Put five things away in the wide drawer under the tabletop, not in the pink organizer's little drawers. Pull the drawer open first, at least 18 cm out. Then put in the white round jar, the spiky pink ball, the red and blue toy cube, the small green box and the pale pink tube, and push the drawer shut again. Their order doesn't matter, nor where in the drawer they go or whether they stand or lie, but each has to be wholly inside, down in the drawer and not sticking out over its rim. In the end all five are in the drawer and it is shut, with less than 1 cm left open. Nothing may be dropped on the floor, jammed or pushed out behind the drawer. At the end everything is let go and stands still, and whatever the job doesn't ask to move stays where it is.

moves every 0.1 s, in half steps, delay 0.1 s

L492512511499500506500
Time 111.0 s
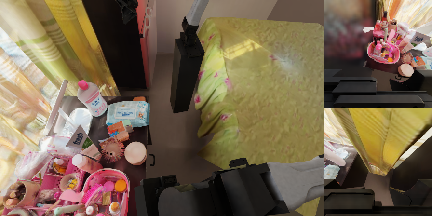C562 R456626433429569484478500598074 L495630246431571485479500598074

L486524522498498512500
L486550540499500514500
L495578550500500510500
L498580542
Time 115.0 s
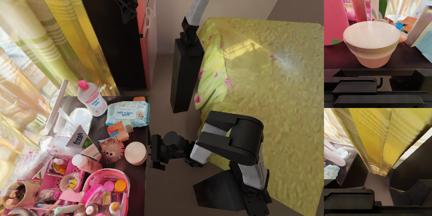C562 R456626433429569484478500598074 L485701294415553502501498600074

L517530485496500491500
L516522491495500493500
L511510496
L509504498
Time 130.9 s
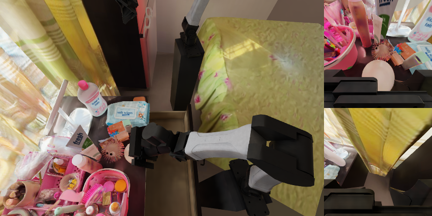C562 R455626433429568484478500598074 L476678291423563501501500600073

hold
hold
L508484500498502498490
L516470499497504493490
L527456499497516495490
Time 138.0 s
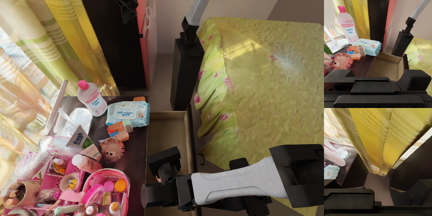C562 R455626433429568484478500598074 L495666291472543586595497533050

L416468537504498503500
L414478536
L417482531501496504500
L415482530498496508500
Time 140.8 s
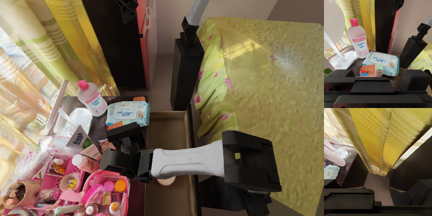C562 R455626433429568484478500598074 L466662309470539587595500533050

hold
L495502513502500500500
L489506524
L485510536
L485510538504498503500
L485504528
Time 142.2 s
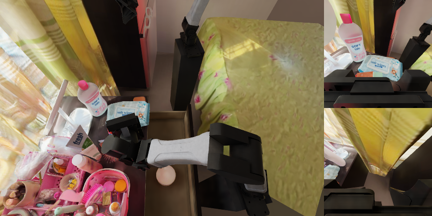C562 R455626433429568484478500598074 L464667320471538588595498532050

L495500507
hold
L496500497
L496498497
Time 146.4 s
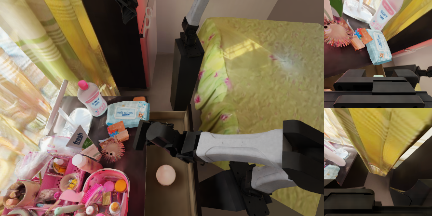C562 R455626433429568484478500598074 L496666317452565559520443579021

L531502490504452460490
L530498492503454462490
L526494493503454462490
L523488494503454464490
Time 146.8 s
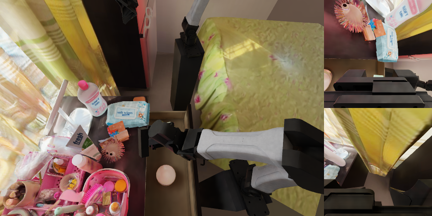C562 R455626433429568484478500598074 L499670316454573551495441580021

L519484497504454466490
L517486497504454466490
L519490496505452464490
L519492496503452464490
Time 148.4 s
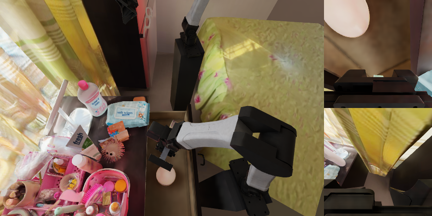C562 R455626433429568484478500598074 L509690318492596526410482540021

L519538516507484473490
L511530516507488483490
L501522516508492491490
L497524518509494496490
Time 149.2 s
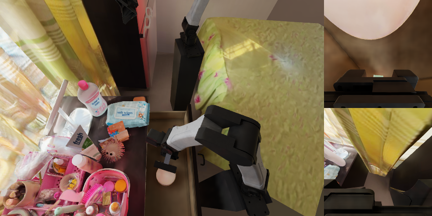C562 R455626433429568484478500598074 L514705318508597524405501530021

L496506511508500502490
L496506511508500502490
L496506511508502502490
L498506510506502501490
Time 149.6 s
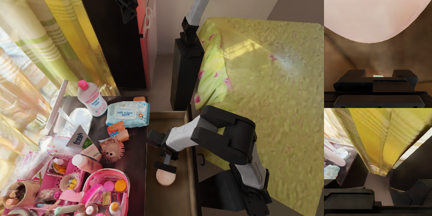C562 R455626433429568484478500598074 L514708318509597524405502530021

L498500510506502501490
L494494511507502503490
L491490513507500505490
L491490513507502505490
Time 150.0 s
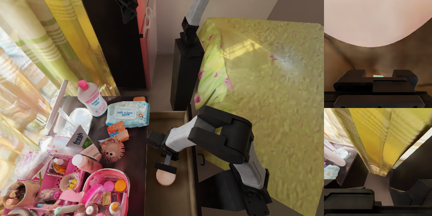C562 R455626433429568484478500598074 L515709318510597524405502530021

L494490511507502503490
L496490509506502503490
L496490509506500503490
L497492507
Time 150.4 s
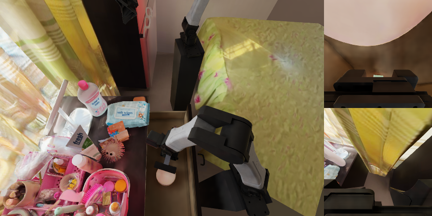C562 R455626433429568484478500598074 L514709319509596525405501530021

L499492506
L502494502
L502494500
L502496500
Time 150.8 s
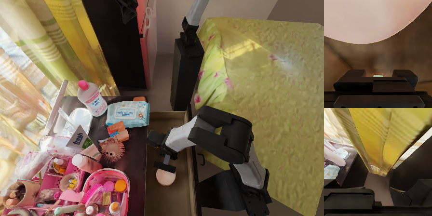C562 R455626433429568484478500598074 L513709319508596526405500530021

L504496499
L502496498
L504496499
L502496500
L500494500
L498494502
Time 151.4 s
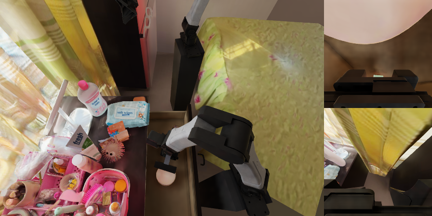C562 R455626433429568484478500598074 L514709319508596526405500530021

hold
hold
hold
hold
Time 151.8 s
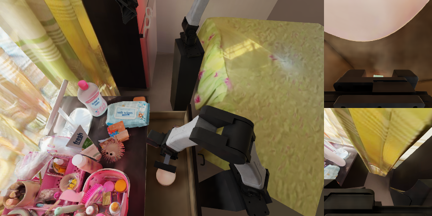C562 R455626433429568484478500598074 L513708319508596527404499530021

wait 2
L502502498500500498527
L502502498500502498527
L502502498500502498520
hold
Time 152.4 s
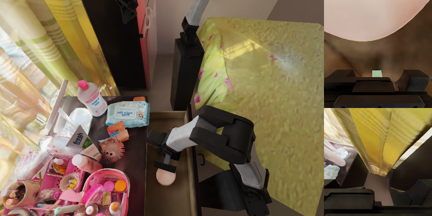C562 R455626433429568484478500598074 L513708319508596527404499530048

hold
hold
L510478488495502493500
L521454476492502488500
L516418470487504491500
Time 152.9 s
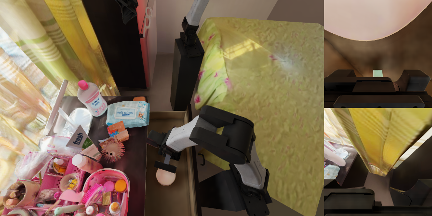C562 R455626433429568484478500598074 L516707319511596526405503530048

L502390468484504499500
L482374464476508508526
L471374458467510514526
L460376452457512520515
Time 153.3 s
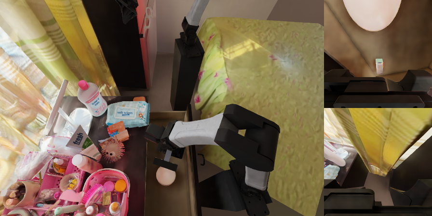C562 R455626433429568484478500598074 L513687318507597522406500533076

L457380449450516525500
L449394449450518529500
L444408455451522533500
L438436453453526534500
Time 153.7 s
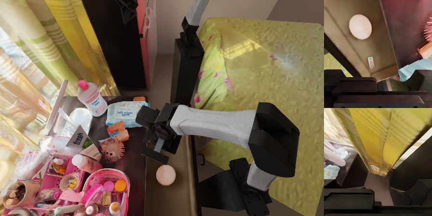C562 R455626433429568484478500598074 L501668316491599507409489541074

L431454454454528536500
L449476460463520525500
L442496462465522526500
L431508464464524530500
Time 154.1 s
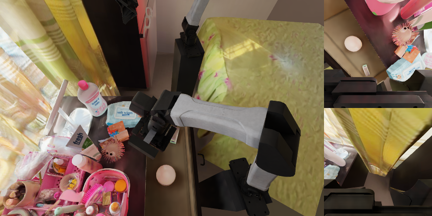C562 R455626433429568484478500598074 L493661312477597496416482551074

L410514469463530536500
L389514475465534542500
L384514476466538540500
L386510476464540538500
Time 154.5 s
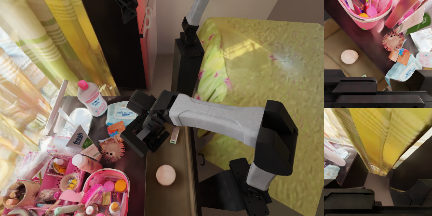C562 R455626433429568484478500598074 L484662309461591488430479569074

L398508470461540531500
L403504463460540527500
L410502458459540523500
L415500457458538518500
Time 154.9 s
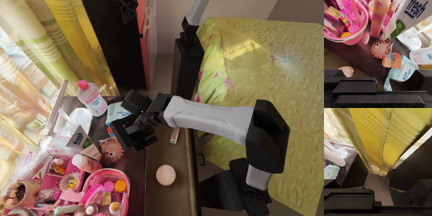C562 R455626433429568484478500598074 L476663307450585487447482583074

L416506459462534517500
L421510465466528516500
L433514469473520513500
L442520473480510510500
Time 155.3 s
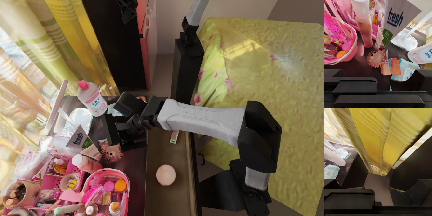C562 R455626433429568484478500598074 L467663303442580486466492594074

L447520478486504508500
L453522479489498506500
L455522477491496506500
L459524478493496507500
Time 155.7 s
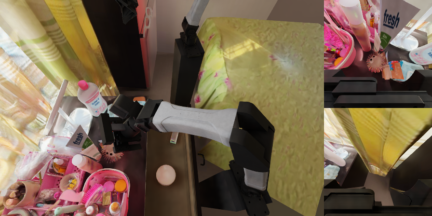C562 R455626433429568484478500598074 L464665302441579485470495595074

L461524478493496505500
L461526480493494505500
L465524483493494505500
L468520486493496505500
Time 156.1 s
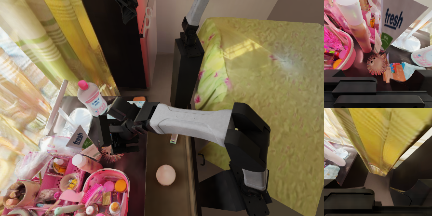C562 R455626433429568484478500598074 L462667300441579485469495595074

L470514484493496505500
L472510486495496505500
L472512486495494505500
L472512485495494505500
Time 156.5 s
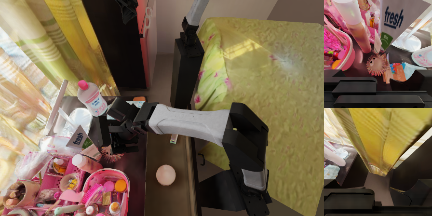C562 R455626433429568484478500598074 L461667300440579485470496595074

L478512486495494505500
L486508487495496503500
L493500495
L496498499
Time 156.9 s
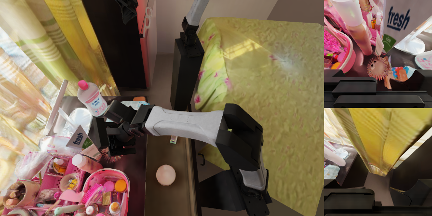C562 R455626433429568484478500598074 L458669298440577481468497595074

hold
hold
hold
hold
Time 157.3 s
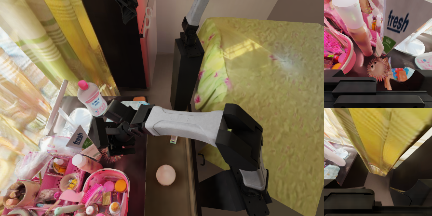C562 R455626433429568484478500598074 L458669298439577481467497594074

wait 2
L490508500500502500500
L478516498500504502500
L471526494
L469530490
L473522491
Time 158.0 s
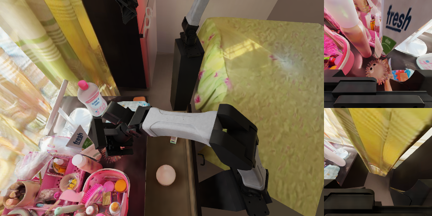C562 R455626433429568484478500598074 L455673298439577480468499595074

L477514494502502502500
L480510498
L482508501
L484510501
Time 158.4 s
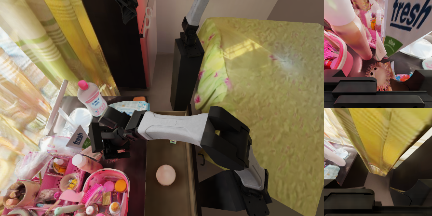C562 R455626433429568484478500598074 L452675296438576480468500595074

L486512499
L486512499
L486512499
L490508500
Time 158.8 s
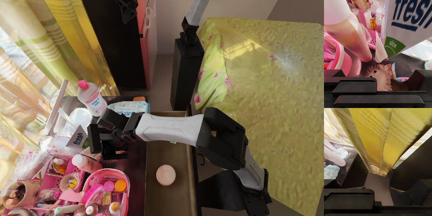C562 R455626433429568484478500598074 L450677295438576479468500595074

L493506503
L497502504
L497502506
L499502506
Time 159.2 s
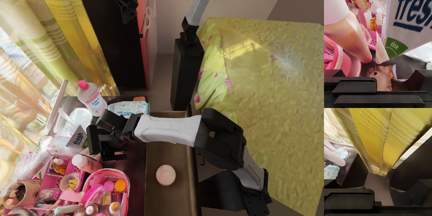C562 R455626433429568484478500598074 L449678295438576479468500595074

L499502506
L499502506
L499502504
L501502504
hold
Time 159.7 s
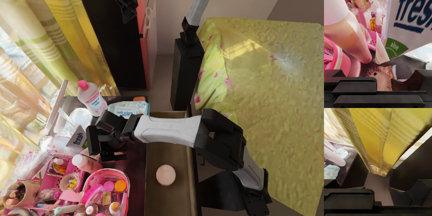C562 R455626433429568484478500598074 L449678295438576481468498595074

hold
hold
hold
L502502498498500498493
L502502498498500498493
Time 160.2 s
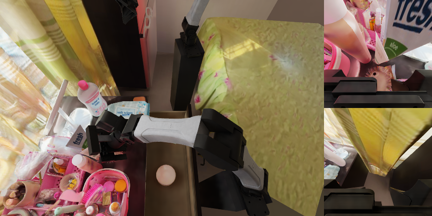C562 R455626433429568484478500598074 L449678295438576481469498595069

L502500500498500498487
L502500498498500498487
L502500498498500498487
L504500499498500498487
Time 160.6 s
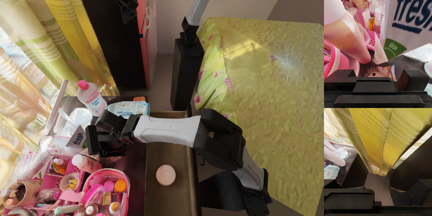C562 R455626433429568484478500598074 L448678296437576482469498595051

L506502499498500498487
L506504499498500498487
L506504499498500498487
L506502499498500498487
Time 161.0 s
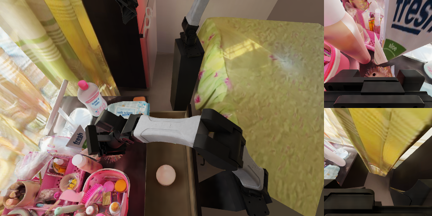C562 R455626433429568484478500598074 L448678296437576482469498595035

L506502499498500498487
L506504499498500498493
L504502499498500498493
L511492496499498496493
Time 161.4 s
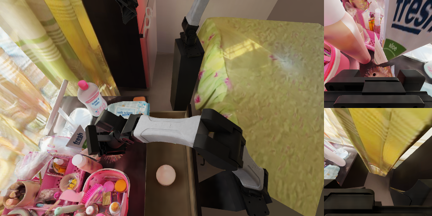C562 R455626433429568484478500598074 L449678296438576481469498595035

L517480495
L533470486499492496490
L545458480500488498490
L572454467500482498490
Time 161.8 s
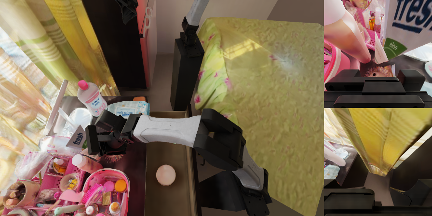C562 R455626433429568484478500598074 L450677295440577481468499595035

L588450454500478500490
L573448457501478504490
L563448457502478509490
L562452455502476513490
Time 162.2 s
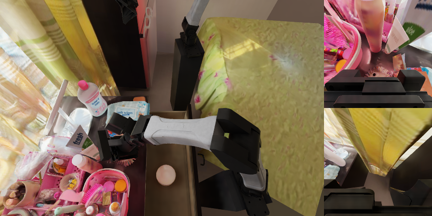C562 R455626433429568484478500598074 L463676290446581477463502593035

L569458448500476510490
L566458441500476512490
L561458436501476516490
L558460434499478516490
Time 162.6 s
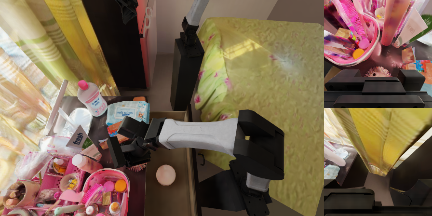C562 R455626433429568484478500598074 L475674284449582473457503590035

L550462430500480520490
L542462429499482524490
L536462430499484526490
L526464428500486531490
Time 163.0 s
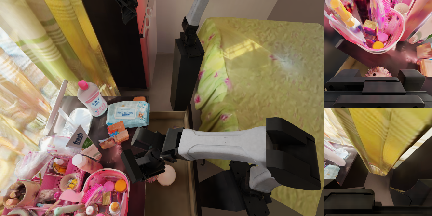C562 R455626433429568484478500598074 L488673274452582468450505587035

L518466426499488536490
L510470435498492534490
L500486437497494536490
L487502439498498540490
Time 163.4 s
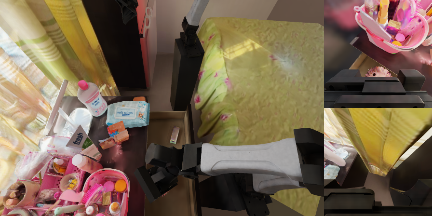C562 R455626433429568484478500598074 L496673262449578464445502583035

L482498456499498536490
L474510465499502535490
L456514473501506539490
L457522471501504537490
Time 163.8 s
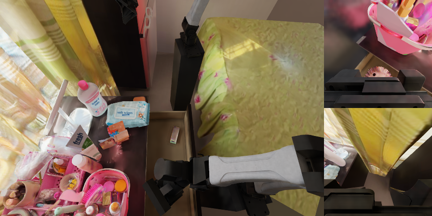C562 R455626433429568484478500598074 L498679255445574462443500582035

L468542467501502529490
L473550472499504524490
L474550475499504524490
L477548479500502522490
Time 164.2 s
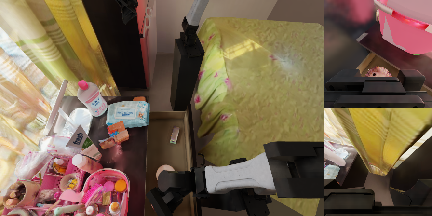C562 R455626433429568484478500598074 L499691249443572461443499582035

L477538483500502522490
L474528487500502522490
L473510491500502522490
L479504494501500518490
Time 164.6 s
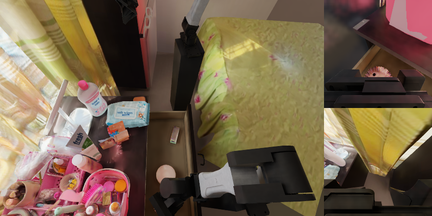C562 R455626433429568484478500598074 L500703247443573461443500582035

L482500497501500516490
L491504496502500513490
L496506497502500509490
L498504498500500508490
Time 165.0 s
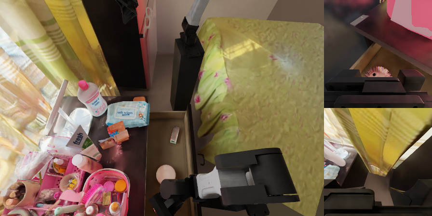C562 R455626433429568484478500598074 L500705247443572461443499582035

L498502498500500508490
L498502498500500508490
L498504498500500508490
L498500498500500508490
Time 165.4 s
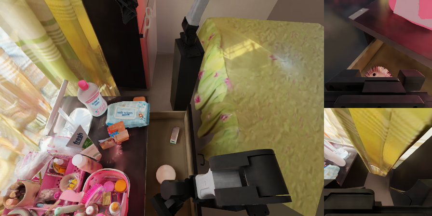C562 R455626433429568484478500598074 L501708247444573461443500582035

L496496497500500510490
L492490498500500510490
L490488498500500510490
L490488498500500510490
